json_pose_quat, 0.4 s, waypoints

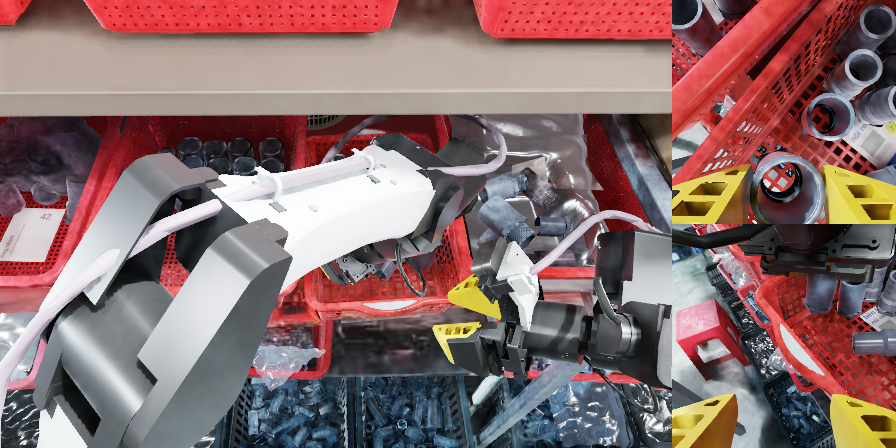R 278 -139 126, 38 81 -45, 87 -47 -12, 46. L 387 -19 96, 40 36 -84, 67 -74 1, 34. Camera 52 -5 617, 58 -1 -81, -1 -100 0
{"right": {"position": [0.278, -0.139, 0.126], "rotation": [0.312, -0.748, -0.407, -0.422], "gripper": 0.046}, "left": {"position": [0.387, -0.019, 0.096], "rotation": [0.097, -0.894, -0.348, -0.264], "gripper": 0.034}}

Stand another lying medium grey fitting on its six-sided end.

{"left": {"position": [0.388, -0.015, 0.096], "rotation": [0.106, -0.891, -0.350, -0.269], "gripper": 0.000}}
